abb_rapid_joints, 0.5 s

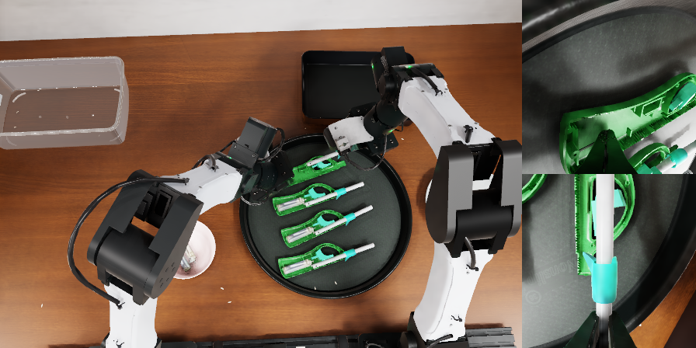R joints 4 123 94 -60 -14 -107, 410 -186 61, 0 25 -97, 94 33 9, 8. L joints -31 118 65 -7 22 -58, 356 -42 19, 19 -57 -80, 29 -75 60, 0. Camera 21 28 897, 37 -1 -93, -4 -100 0
T_ROB_R: MoveAbsJ [3.6,123.3,93.8,-59.9,-14.1,-107.0], vmax, fine, tool0;
T_ROB_R: g_MoveTo 7.5;
T_ROB_L: MoveAbsJ [-31.4,118.4,65.1,-6.6,22.0,-57.6], vmax, fine, tool0;
T_ROB_L: g_MoveTo 0.0;

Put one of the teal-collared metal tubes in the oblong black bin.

T_ROB_R: MoveAbsJ [-3.5,138.9,121.7,-59.8,-15.7,-63.0], vmax, fine, tool0;
T_ROB_R: g_MoveTo 1.2;
T_ROB_L: MoveAbsJ [-31.5,118.6,65.3,-7.3,21.4,-57.9], vmax, fine, tool0;
